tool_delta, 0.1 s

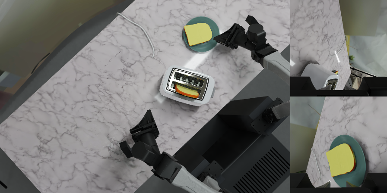R 328 1232 338, -65 56 52, 61 79 -9, 34. L 10 1047 -11, -29 56 78, -22 -83 52, 32. Camera 1320, -1 100 6, 100 1 0

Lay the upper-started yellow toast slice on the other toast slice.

R470478465503500470499 L500500500500500500501
